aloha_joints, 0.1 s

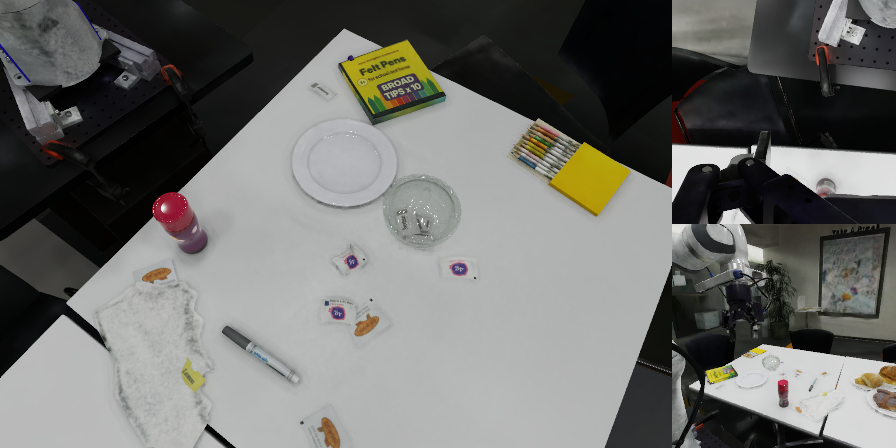R joints -3 -53 0 -156 -14 93 -7, 224 -78 381, -20 -22 -95, -9 97 -21, 89. Camera 801 -134 653, -30 34 -89, 74 67 1
[-0.055, -0.933, -0.008, -2.724, -0.253, 1.616, -0.114, 1.00]

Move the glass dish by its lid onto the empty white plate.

[-0.042, -0.880, 0.003, -2.712, -0.236, 1.658, -0.096, 1.00]
